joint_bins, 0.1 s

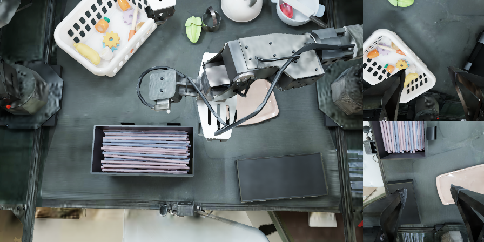R joints 13 10 -21 2 90 15, -115 -44 268, -7 14 -99, 100 -1 -7, 61. L joints 16 16 -33 0 106 -1, 116 65 280, 1 0 -100, -96 -27 -1, 62. Camera -250 -8 838, 21 3 -98, 1 -100 -3

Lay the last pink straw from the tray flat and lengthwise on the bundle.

128 126 130 128 128 128 255 128 128 128 128 128 128 253
